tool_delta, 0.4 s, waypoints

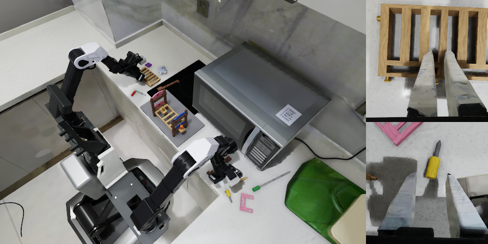R 190 944 251, 33 75 -56, -86 0 -51, 35. L -241 962 926, 46 76 46, 71 0 -71, 13. Camera 989, 0 85 53, 100 0 0

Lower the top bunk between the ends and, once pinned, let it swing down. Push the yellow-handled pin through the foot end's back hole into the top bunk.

R494500535501497500501 L501502518500501500499
